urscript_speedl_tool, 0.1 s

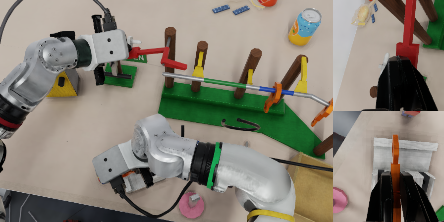R -60 589 174, -23 97 -4, -45 -7 89, 9. L -80 463 384, 65 53 54, 16 60 -78, 0. Camera 662, 0 89 46, 100 0 0

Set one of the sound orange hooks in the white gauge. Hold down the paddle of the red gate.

speedl(in_tool([0.009, -0.018, 0.014, 0.08, 0.19, 0.21]), a=5) # right
rq_move(255) # right
speedl(in_tool([0.000, 0.000, 0.000, 0.00, 0.00, 0.00]), a=5) # left
rq_move(255) # left
